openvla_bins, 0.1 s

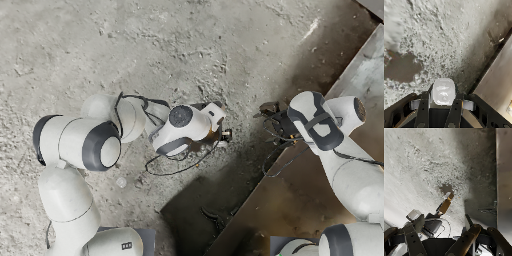R 218 2 1514, -62 16 77, 47 86 20, 87. L 101 43 1671, 39 21 89, 92 -11 -38, 45. Camera 1760, 0 -22 -98

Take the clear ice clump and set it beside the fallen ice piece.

121 127 135 120 120 138 255 123 122 124 128 138 129 12
